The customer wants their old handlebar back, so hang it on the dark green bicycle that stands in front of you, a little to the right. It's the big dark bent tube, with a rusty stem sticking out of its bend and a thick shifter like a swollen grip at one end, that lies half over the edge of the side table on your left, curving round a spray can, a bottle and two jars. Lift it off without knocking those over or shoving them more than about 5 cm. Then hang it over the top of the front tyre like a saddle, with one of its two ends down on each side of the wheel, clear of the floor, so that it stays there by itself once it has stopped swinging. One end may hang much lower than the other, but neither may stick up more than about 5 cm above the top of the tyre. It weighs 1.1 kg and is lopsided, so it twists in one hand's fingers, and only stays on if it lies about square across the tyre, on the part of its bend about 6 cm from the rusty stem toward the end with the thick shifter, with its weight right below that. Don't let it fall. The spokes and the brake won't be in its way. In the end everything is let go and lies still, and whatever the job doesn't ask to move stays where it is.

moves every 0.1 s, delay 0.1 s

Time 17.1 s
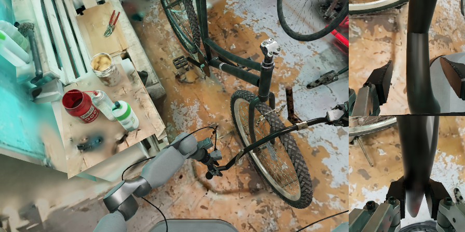C568 R649753341490598515490484598024e624664249 L535808293554580474517459411057e437717252

L490485506506500500500
R499502500 L484473512511499499500
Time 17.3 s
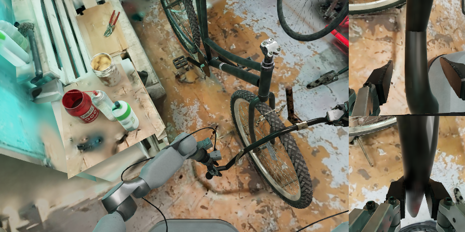C568 R649753341490598515490484598024e624664249 L534806293554581476517461410057e434717251

R499504500 L481464515514499498500
R498509499498501502490 L479458516515499498500
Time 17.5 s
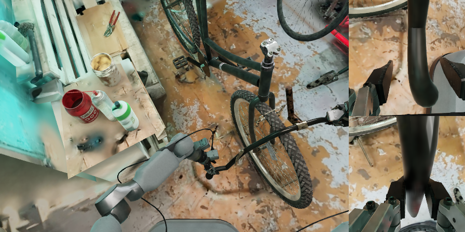C568 R649753341490598516490483598024e624664250 L530801296554583483517469406057e429718246

R497514498497501503490 L482455516515497498500e503517448
R497516497497501503490 L486455517514496496500e492508465
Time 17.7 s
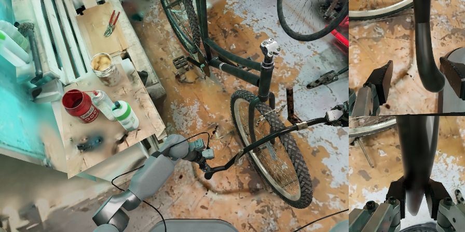C568 R649755341489598514490485598024e623665251 L524794300553584492517480403057e428721237

R496516497497501503490e490500517 L483461517513498497500
R496516497496502503490e488500518 L485471515511499499500
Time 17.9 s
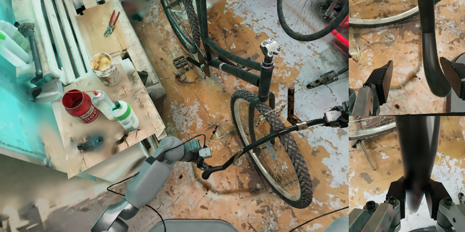C568 R648758341487598512491487599024e620666255 L521786303555584501519489402057e427723230

R496515498496501502490 L489477511509499499500
R497511498498501502490 L493484507506500499500
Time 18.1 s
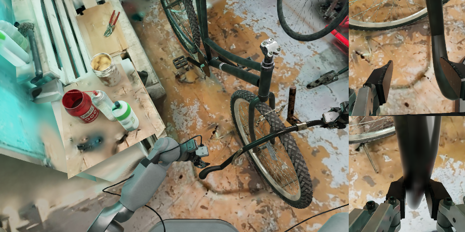C568 R648762340485598509491489599024e618666258 L519780305555583508520496402057e423722229

R498508498498501502490 L494489506504500500500
R499505499 L497495504e505502494
